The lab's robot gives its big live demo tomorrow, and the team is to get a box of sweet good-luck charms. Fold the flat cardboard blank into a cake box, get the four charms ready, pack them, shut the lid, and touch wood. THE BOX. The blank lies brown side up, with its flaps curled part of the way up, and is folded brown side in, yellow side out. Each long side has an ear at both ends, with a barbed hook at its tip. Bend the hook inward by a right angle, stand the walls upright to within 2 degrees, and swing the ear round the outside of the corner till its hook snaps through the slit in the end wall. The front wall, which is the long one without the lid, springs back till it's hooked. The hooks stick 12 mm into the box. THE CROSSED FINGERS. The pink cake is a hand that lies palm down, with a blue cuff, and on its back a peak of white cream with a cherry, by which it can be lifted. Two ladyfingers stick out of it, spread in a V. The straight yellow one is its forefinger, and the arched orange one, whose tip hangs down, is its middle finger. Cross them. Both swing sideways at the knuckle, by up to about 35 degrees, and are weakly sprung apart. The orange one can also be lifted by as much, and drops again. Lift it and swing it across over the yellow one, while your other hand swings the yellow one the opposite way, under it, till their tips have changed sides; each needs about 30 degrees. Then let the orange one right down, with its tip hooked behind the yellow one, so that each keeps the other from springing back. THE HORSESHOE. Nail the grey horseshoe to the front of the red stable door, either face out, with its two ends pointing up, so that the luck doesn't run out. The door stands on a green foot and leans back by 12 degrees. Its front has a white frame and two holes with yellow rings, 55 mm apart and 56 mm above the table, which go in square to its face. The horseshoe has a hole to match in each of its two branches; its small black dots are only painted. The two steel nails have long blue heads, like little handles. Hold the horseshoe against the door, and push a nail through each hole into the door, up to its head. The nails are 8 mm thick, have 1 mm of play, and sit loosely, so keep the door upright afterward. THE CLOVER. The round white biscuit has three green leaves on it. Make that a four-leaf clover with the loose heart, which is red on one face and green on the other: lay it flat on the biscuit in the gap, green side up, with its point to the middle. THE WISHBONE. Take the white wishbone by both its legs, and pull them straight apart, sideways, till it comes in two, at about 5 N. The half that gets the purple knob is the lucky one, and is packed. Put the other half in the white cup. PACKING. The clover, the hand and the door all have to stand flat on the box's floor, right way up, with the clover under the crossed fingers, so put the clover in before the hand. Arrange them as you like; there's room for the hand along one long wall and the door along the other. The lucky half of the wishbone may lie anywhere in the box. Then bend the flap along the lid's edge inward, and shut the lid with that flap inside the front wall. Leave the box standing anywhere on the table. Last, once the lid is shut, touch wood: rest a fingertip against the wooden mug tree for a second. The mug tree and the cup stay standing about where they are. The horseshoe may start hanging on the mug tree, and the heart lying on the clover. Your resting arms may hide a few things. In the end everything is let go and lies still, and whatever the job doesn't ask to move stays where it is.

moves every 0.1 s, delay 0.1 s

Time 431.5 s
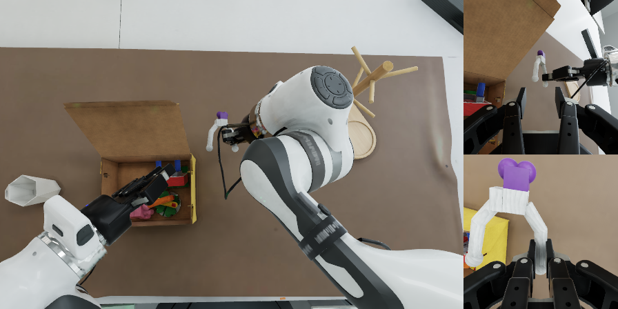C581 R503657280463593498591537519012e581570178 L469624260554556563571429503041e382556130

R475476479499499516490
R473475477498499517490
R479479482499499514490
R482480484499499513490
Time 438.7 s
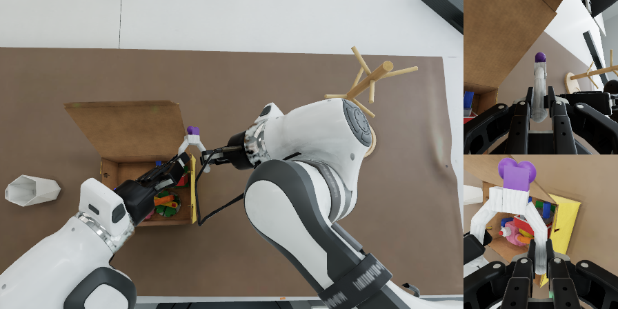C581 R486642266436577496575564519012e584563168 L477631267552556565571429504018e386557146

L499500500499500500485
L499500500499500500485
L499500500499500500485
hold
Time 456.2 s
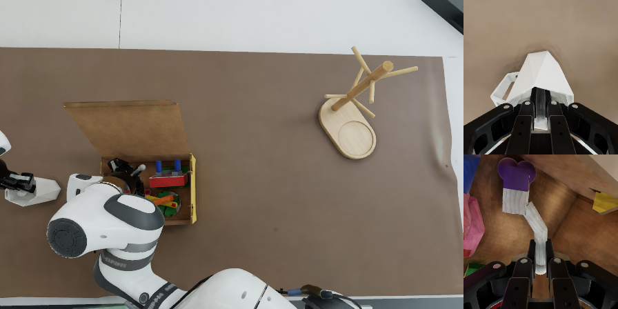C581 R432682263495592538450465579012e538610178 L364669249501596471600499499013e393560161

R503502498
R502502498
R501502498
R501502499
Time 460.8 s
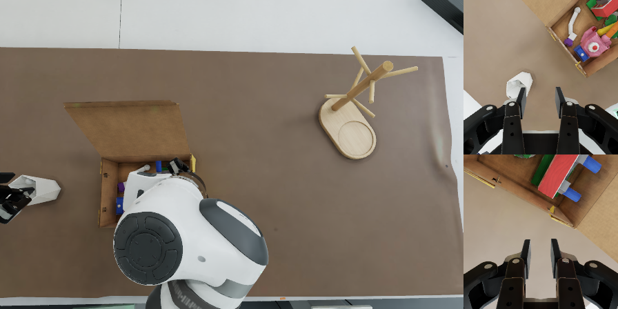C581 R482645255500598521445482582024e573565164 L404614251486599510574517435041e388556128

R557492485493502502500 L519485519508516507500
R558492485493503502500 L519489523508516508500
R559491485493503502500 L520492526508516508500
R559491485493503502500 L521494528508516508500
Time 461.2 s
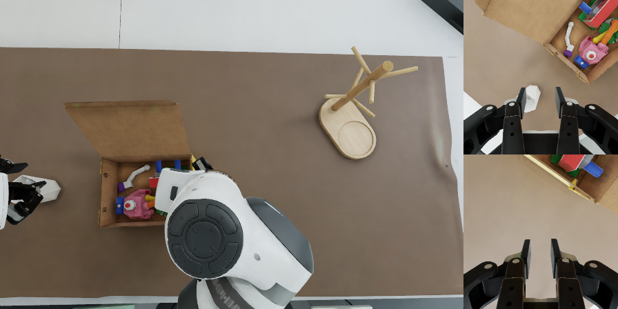C581 R496642253500599516445486582024e580560158 L412610255487597520562524425041e388556127

R559491484493503502500 L522499532508516508500
R558490484493503502500 L522503536508516508500
R557491484493503502500 L523507540508516508500
R556491485493503502500 L524508541508516508500
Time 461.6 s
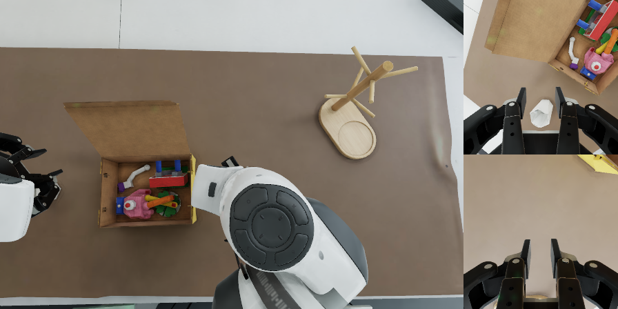C581 R511638252501599511444491582024e586557152 L421609262489595531548532418041e389555128

R556491485493503503500 L525508542508516508500
R555491485493503503500 L525508541507516509500
R554491485493503503500 L525507541507516509500
R552491485493503503500 L525506541507515508500
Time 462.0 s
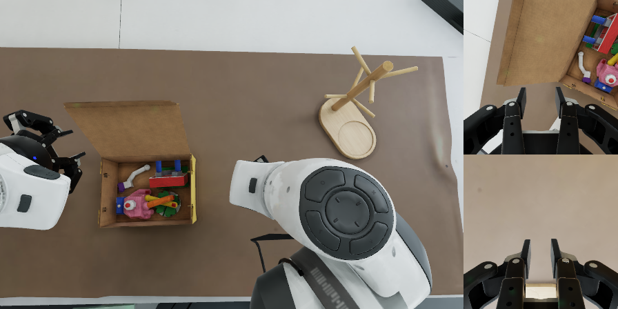C581 R526634251503600506444496583024e590555147 L430611271493591540532540414041e391555133

R548492485494503504500 L523505540507514508500
R538494486495503504500 L517503535506511507500
R524498487496504505500 L515502532506509507500
R513502487497504505500 L513501530505508507500
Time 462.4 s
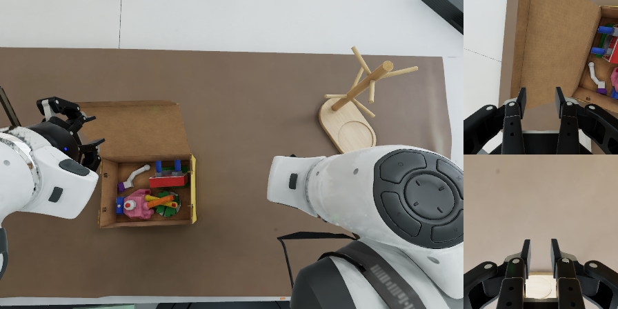C581 R538630250504600502444500583024e593554143 L437612278497589546519546413041e394555137

R507504488497503505500 L512501529505508507500
R505505489497503504500 L511501527504507506500
R505504490498503505500 L509501525503505506500
R505503490498503505500 L507501524503504506500
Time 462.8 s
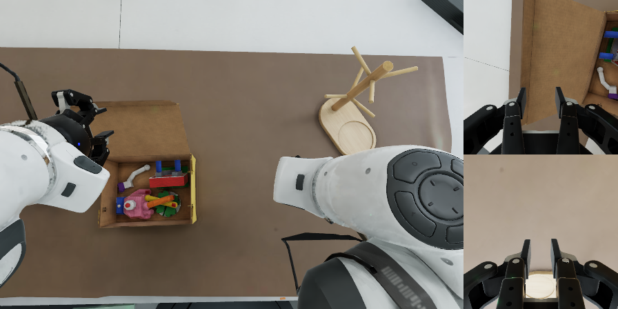C581 R540630249504600502444501583024e593554142 L441613282499587550511550414041e395555139

R505503490498503505500 L507501523503504505500
R505503490498503505500 L507501523503504505500
R505503490498504505500 L506502522503504505500
R505503491498504505500 L505502520502503505500
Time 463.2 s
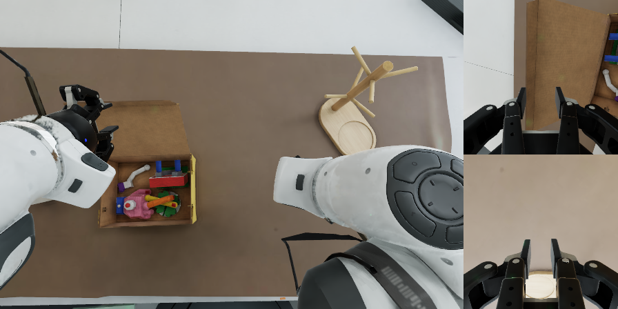C581 R540630249503600501444501583024e593554142 L444613285500585552508552415041e396555141

R505503493499503504500 L503502518501502505500
R504502494499503503500 L502502517501501505500
R503502495499502503500 L501501516501501504500
R503502495499502503500 L501501515501500504500
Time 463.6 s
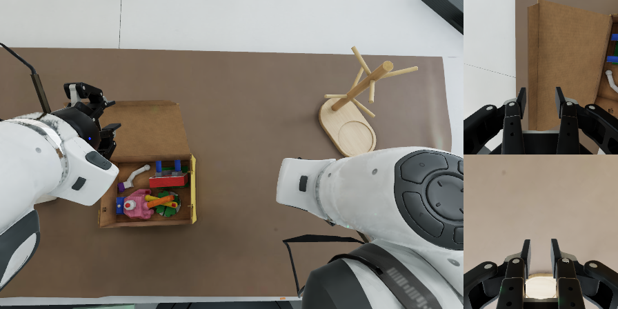C581 R540630248503600500444501583024e594554141 L444613286501585553505553415041e397555142

R503502495499502503500 L500501515501500504500
R503502495499502503500 L500501514501500504500
R503502495499502503500 L500502514501500504500
R503502495499502503500 L500502514501500504500
R503502496499502503500 L500502514501500504500
R503501498 L500502514501500504500
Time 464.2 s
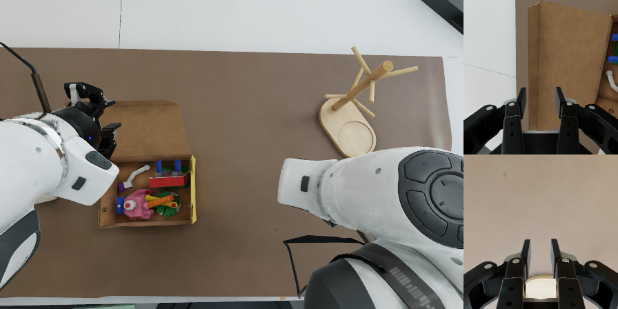C581 R540631247501600499445501584024e594554141 L445613286501585553505553415041e397555142

L500502514501500504500
L500501514501500504500
L500501511
L500500507
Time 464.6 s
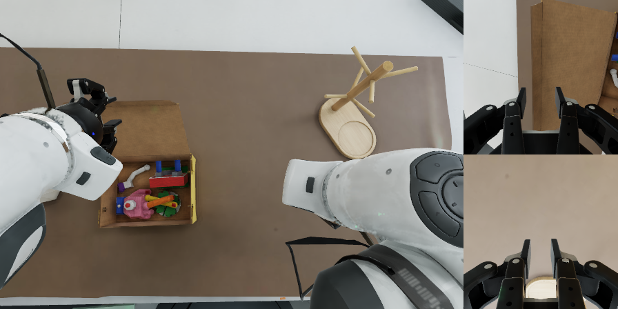C581 R541631246500600499446501584024e595554140 L445613288499585553503553415041e398556144

R499500502 L499499503
L498498501
L498498500
L498499499
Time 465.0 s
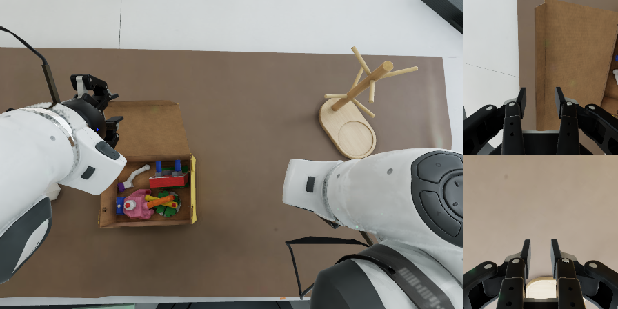C581 R541631247500600499446501584024e595554140 L445614290498584554503554416041e399556145

L498499499
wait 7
L500500498
L499505501
L499509504
L499512505
L500512506
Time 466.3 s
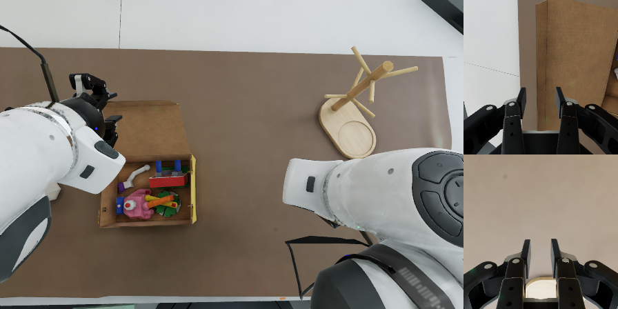C581 R541631247500600499446500584024e595554140 L444614290498584554503554416041e399556146

L501512506
L501511507
L502510508
L501510509
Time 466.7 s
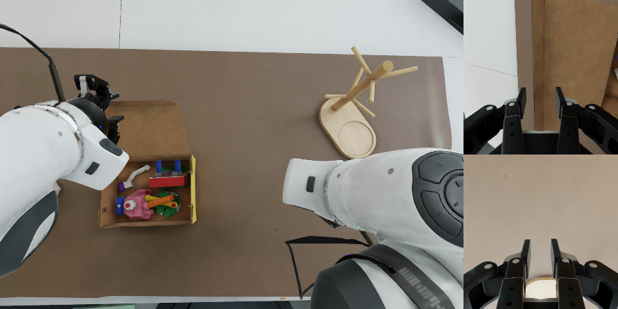C581 R541631247500600499446500584024e595554140 L444617291497585553503553415041e400556147

L501510509
L501507507
L501505505
L501503504
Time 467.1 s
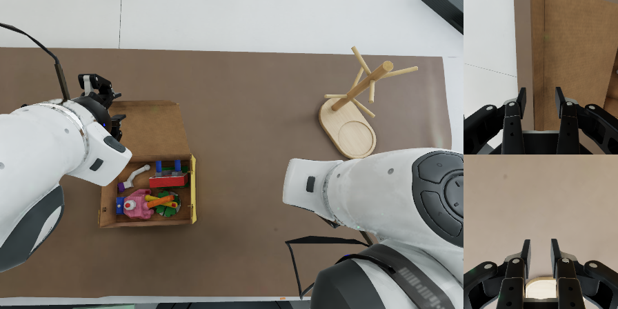C581 R541631247500600499446500584024e595554140 L444619292497585552502553415041e400556148

L501502504
L501502504
L501502504
L501502504
L501502504
L501502503
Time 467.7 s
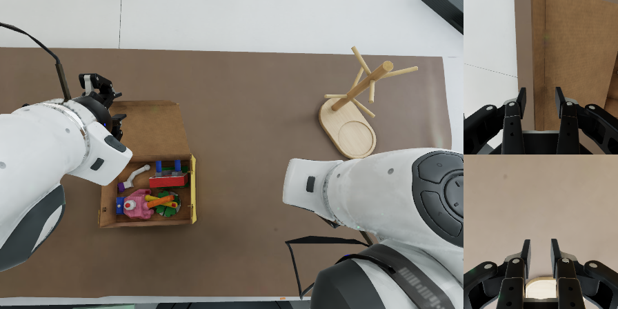C581 R541631247500600499446500584024e595554140 L444619293497585553502553415041e400556149

L500502502
hold
hold
hold
